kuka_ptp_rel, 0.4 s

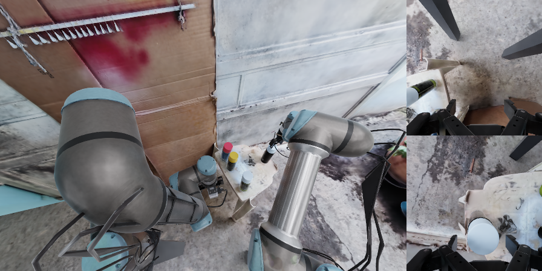R joints 70 -21 74 -137 -87 -52, 717 -409 197, -7 8 -99, -53 84 11, 87. L joints 31 -63 139 -166 -90 -79, 313 42 354, 0 0 -100, -34 94 0, 88. Camera 72 -10 1213, 56 12 -82, 11 -99 -7

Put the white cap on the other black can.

R: PTP_REL {A1 -0.03, A2 -0.07, A3 0.09, A4 -0.03, A5 0.00, A6 -0.03}
R: GRIP(87.6)
